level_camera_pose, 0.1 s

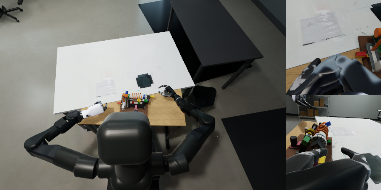R 145 983 574, -99 10 7, 6 -11 99, 25, tips -22 107 164, -24 152 181, -27 98 112, -46 102 113, -63 103 107. L -290 970 447, 8 70 71, 100 -3 -9, 48, tips 47 102 159, 50 172 163, 42 111 103, 62 113 95, 77 117 89. Camera 1125, 1 88 47, 100 -2 0
R536746394401510507506489599025t500500500i500500500m500500500r500500500l500500500 L428742362508570571600497491048t500500500i500500500m500500500r500500500l500500500

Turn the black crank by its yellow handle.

R533755389400502507507489599031 L428742362508570571600497491052
